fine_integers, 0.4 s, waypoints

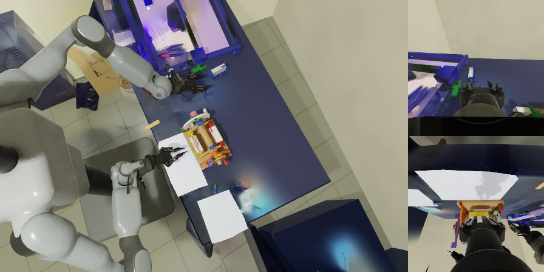R 467 -41 96, 86 9 -50, -11 99 0, 19. L 695 255 84, 82 12 -56, 15 -99 0, 58. Camera 461 -308 1344, 9 23 -97, 93 -36 0
46682,-4133,9648,-1116,20922,626,1852,69500,25534,8404,-27049,-2046,-14470,5828

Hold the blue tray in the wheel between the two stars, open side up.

46684,-4128,9645,-1117,20919,624,1808,72476,30836,3824,-26446,-2124,-15189,5818
